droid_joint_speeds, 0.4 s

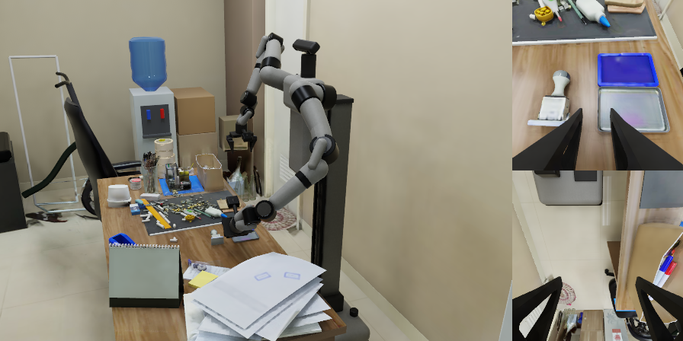R joints -25 124 -69 -149 -10 18 -32, 210 -330 169, 0 0 -100, 100 0 0, 89. L joints -13 57 -33 -78 12 -27 -64, 421 229 43, -1 -76 -65, -100 2 0, 33. Torso joints 688. Base. Camera 840 1714 847, -31 -89 -34, -95 33 0

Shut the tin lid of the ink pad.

[0.00, 0.00, 0.00, 0.00, 0.00, 0.00, 0.00, 0.00, 0.04, -0.14, 0.05, 0.13, -0.07, -0.07, -0.04, 0.62, 0.000, 0.000, 0.000, 0.002]
